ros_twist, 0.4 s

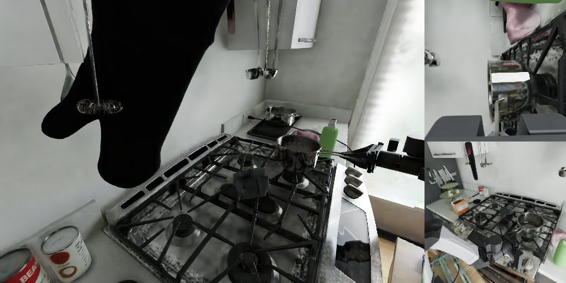R 450 -214 152, 95 -28 -11, -11 2 -99, 8. Camera 504 547 508, 51 -74 -43, -83 -56 -2

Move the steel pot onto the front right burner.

twist: {linear: {x: -0.001, y: -0.002, z: 0.004}, angular: {x: 0.00, y: 0.00, z: 0.00}}
gripper: {position: 0.000}
